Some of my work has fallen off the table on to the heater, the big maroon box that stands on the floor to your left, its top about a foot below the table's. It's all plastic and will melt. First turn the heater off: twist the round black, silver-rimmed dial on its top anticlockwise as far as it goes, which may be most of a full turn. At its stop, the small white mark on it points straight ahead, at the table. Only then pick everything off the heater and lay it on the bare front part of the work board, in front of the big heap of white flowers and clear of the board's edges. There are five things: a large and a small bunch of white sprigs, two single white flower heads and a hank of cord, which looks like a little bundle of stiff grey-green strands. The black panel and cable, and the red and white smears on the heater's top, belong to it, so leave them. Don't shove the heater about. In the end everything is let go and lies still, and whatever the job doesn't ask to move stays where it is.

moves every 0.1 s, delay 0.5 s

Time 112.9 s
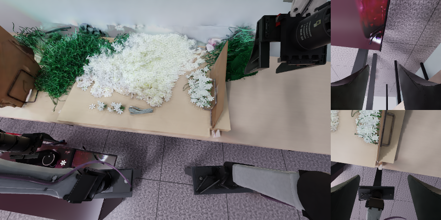C566 R568562309498588548600499506087 L369656265501600500496500600052

L475554479500495497500
L481546483500496498500
L490535486500497497500
L494530488500498497500
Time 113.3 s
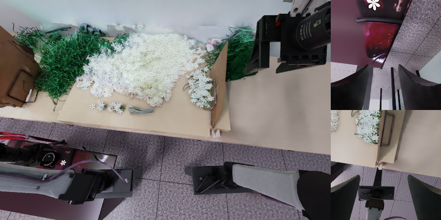C566 R568562309498588548600499506087 L354676257500600500487500599052

L500523490500499497500
L505519491500499496500
L509517492500500495500
L508517492500500496500
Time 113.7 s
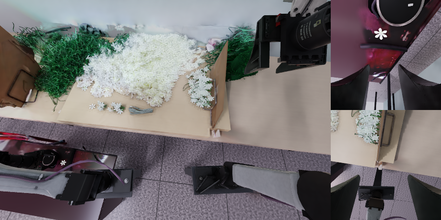C566 R568562309498588548600499506087 L345689253499600500482500598052

L509517492500500496500
L510517492500500495500
L509514494500500495500
L505508497
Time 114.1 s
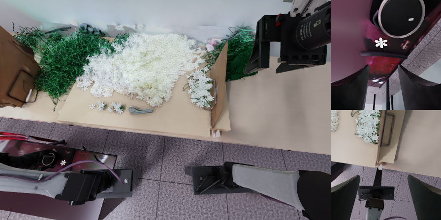C566 R568562309498588548600499506087 L343691252498600500481499598052

L500502500
L497499502
L498499501
hold
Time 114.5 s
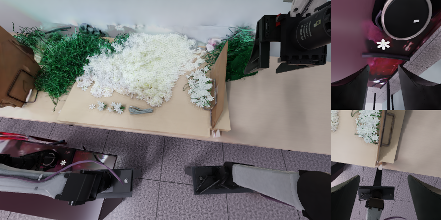C566 R568562309498588548600499506087 L345694250502600500480501598052

hold
hold
hold
L501511501
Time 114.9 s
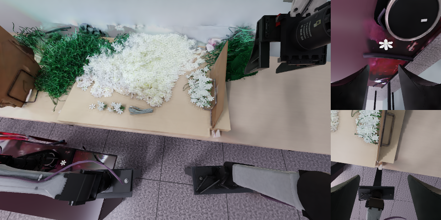C566 R568562309498588548600499506087 L345695250502600500481501598052

L501522503
L503531503
L503535504
L500528504
L498521504
L496513503
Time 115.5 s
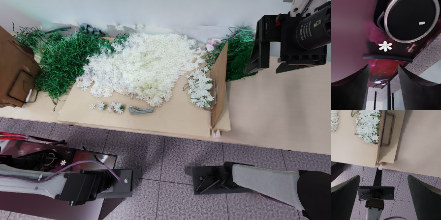C566 R568562309498588548600499506087 L344697250502600500481501598052

L495510503
L496506503
L497504504
L497502503
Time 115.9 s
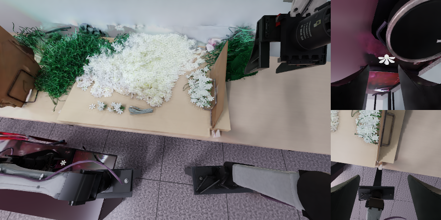C566 R568562309498588548600499506087 L347707250505600499481501598052

L497501503
L498501503
L498502503
L499501502
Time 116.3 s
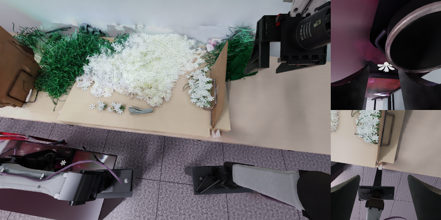C566 R568562309498588548600499506087 L346710250504600499481501598052

hold
hold
hold
hold
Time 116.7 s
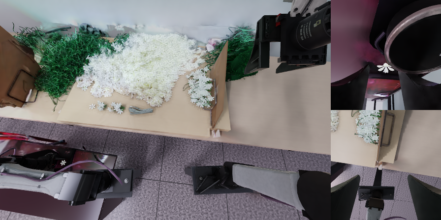C566 R568562309498588548600499506087 L345710250503600500481501598052

hold
L500501501500501501460
L500502501500501501460
L502501500499501500465
L504501500499501499478
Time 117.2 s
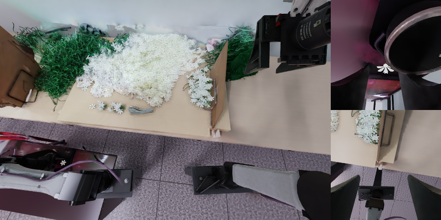C566 R568562309498588548600499506087 L345710250503600500481501598052

L504502500499501499478
L504502500499501499479
L504501500
L504501500
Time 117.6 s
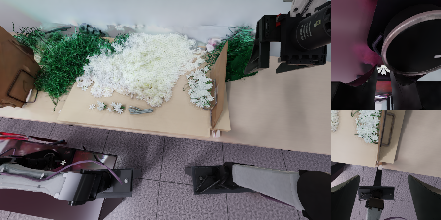C566 R568562309498588548600499506087 L344710251502600501480499598022

L504501499
L504502499
L504501499
L504501500
L503489500499500499504
L503477500
L505453501
L498429502500501502500
L491409511501503506500
L488401520501505509500
L503407528501507508500
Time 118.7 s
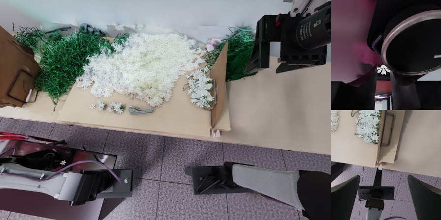C566 R568562309498588548600499506087 L346710251503600500481500598022

L518417532501508506500
L527423532501508504500
L528423532501507504500
L525422533501507505500
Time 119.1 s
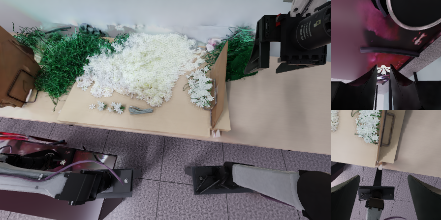C566 R568562309498588548600499506087 L352690253507600500484501599022

L525422535502506506500
L527426538502506506500
L530430539502506505500
L532436544502506505500
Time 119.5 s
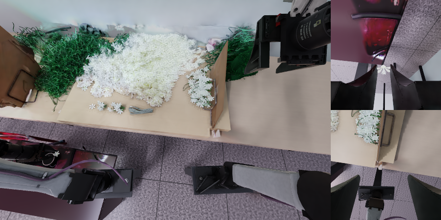C566 R568562309498588548600499506087 L363668264507600499496501600022

L533439547503506505500
L531445555504506506500
L528449562505505507500
L529458567505504506500
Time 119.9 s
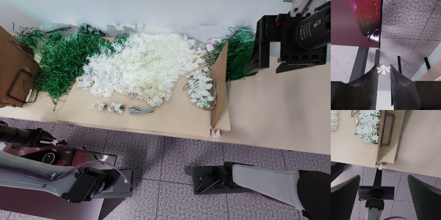C566 R568562309498588548600499506087 L374646277506600498508502600022

L530466569505504505500
L525483560504502504500
L522500549502500502500
L513517527
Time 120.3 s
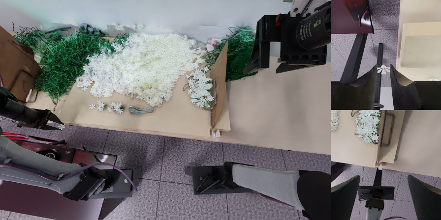C566 R568562309498588548600499506087 L388632293506600496521503598022

L505523515500497500500
L498520506501497501500
L499518499
L500514496
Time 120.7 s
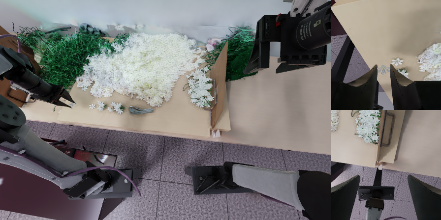C566 R568562309498588548600499506087 L399627314501600500530500595022

L500511497
L500506497
L499502497
L499500497
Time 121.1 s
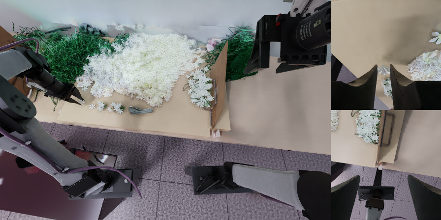C566 R568562309498588548600499506087 L400634318501600500529500596022

L499500498
L499500498
L499500498
L499499498
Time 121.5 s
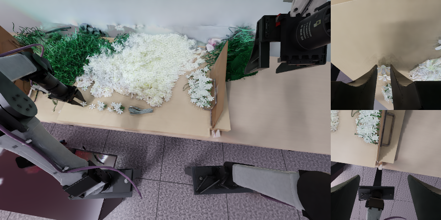C566 R568562309498588548600499506087 L401637318501600499529500596022

L499499498
L498499499
L498498500
L498498500
L498498500
L498498500
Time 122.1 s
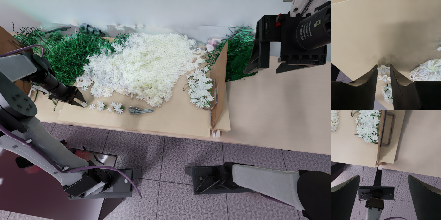C566 R568562309498588548600499506087 L401638318502600499528501596022

L499498501
L499498501
L500498501
L499498501
L499498501
L500498501
L500498501
L500498501
L499498501
L499498501
L499498501
L500498501
L500498501501500500538
L499498501501500500538
L499497501501500500524
L500496501
L500485501
L500473501
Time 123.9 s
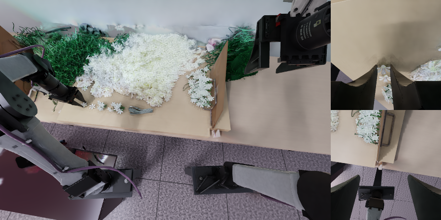C566 R568562309498588548600499506087 L401638318502600498528501596035

L499456503
L497443506503500502500
L497446507504500503500
L496455506504500503500
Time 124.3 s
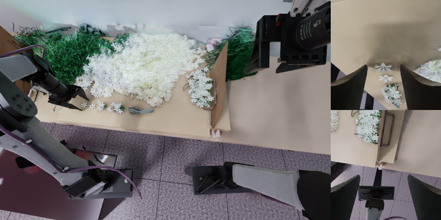C566 R568562309498588548600499506087 L401638317502600498528501596059

L498468503
L498477501
L498485501
L498491501
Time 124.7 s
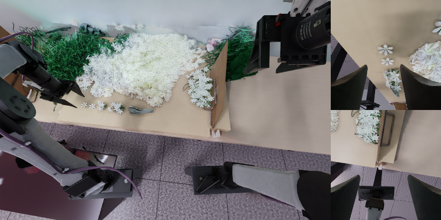C566 R568562309498588548600499506087 L401623318502600498528502596059

L499494500
L500495500
L500495500
L499495499
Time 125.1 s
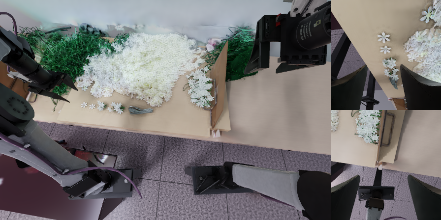C566 R568562309498588548600499506087 L400615318501600499528501596059

L499495500
L499496500
L500497500
hold
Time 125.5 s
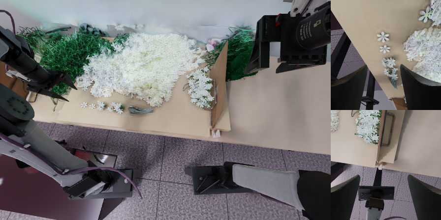C566 R568562309498588548600499506087 L400615318501600499528501596059

hold
hold
hold
hold
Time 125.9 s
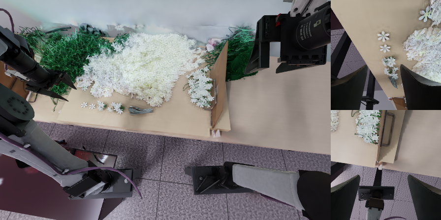C566 R568562309498588548600499506087 L400614318501600499528500596059

hold
hold
hold
hold
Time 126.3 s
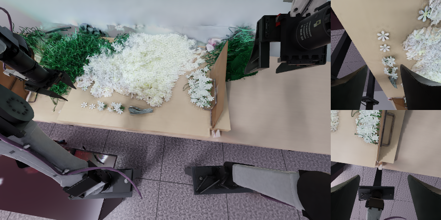C566 R568562309498588548600499506087 L400613318500600500528500596059

hold
hold
hold
hold
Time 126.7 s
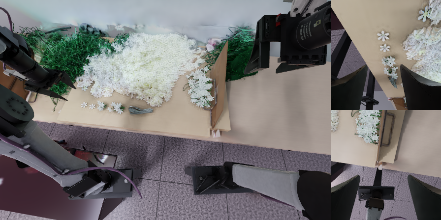C566 R568562309498588548600499506087 L400613318500600500528500596059

hold
hold
hold
hold
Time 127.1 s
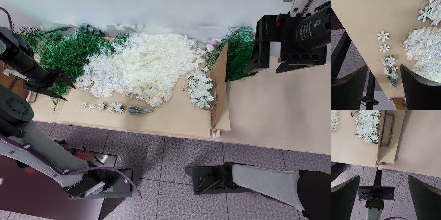C566 R568562309498588548600499506087 L400613318500600500528500596059

done
